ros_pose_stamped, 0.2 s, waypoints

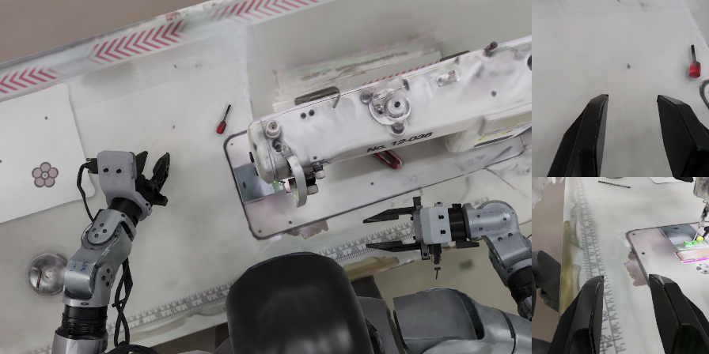R 117 -145 70, 18 95 -26, 98 -18 0, 30. L 323 145 46, 71 -47 -52, -39 -88 27, 33. Camera 111 23 901, 16 -4 -99, -27 -96 0
right_pose: {position: {x: 0.1172, y: -0.1446, z: 0.0698}, orientation: {x: -0.612, y: -0.507, z: -0.466, w: 0.389}}
right_gripper: {position: 0.0298}
left_pose: {position: {x: 0.3226, y: 0.1454, z: 0.0464}, orientation: {x: 0.864, y: -0.116, z: 0.441, w: 0.214}}
left_gripper: {position: 0.0329}

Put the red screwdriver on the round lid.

right_pose: {position: {x: 0.1174, y: -0.1448, z: 0.0695}, orientation: {x: -0.612, y: -0.507, z: -0.467, w: 0.388}}
right_gripper: {position: 0.0300}
left_pose: {position: {x: 0.3274, y: 0.0967, z: 0.0487}, orientation: {x: 0.863, y: -0.170, z: 0.423, w: 0.219}}
left_gripper: {position: 0.0340}
